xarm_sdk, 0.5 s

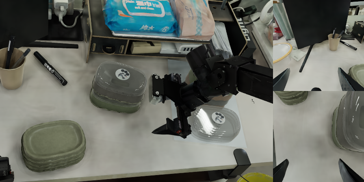R 350 -92 77, 10 53 -84, 99 -16 1, 87. L 244 328 142, 98 13 -13, 12 -99 -4, 88. Camera -105 192 772, 59 -27 -76, -17 -96 21
right.set_servo_cartesian([350.0, -92.3, 76.7, 179.3, -32.9, 81.0])
right.set_gripper_position(841)
left.set_servo_cartesian([243.7, 328.5, 142.4, -162.3, -82.4, -10.6])
left.set_gripper_position(850)

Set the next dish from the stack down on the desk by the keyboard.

right.set_servo_cartesian([412.6, -125.5, 61.9, 179.2, -34.6, 75.3])
right.set_gripper_position(850)
left.set_servo_cartesian([243.7, 328.3, 142.6, -162.3, -82.4, -10.6])
